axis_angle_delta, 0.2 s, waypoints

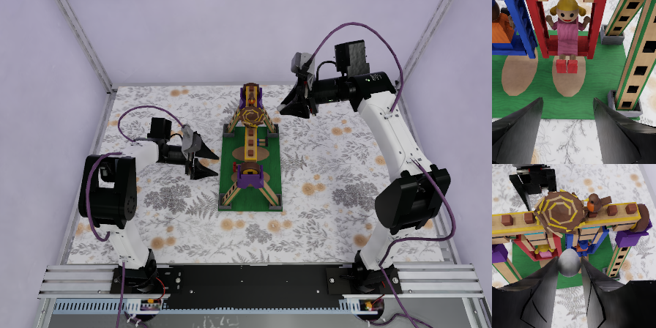R 379 -78 310, 14 92 -35, 99 -13 6, 23. L 330 121 95, 1 -98 -20, -100 -1 -1, 55. Camera -169 11 944, 51 1 -86, 1 -100 -1

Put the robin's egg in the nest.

right position: -0.1 2.3 1.9; rotation: -0.12 0.95 -0.28 3.3; gripper: 1.8
left rotation: 0.85 -0.26 -0.45 0.1; gripper: 5.5
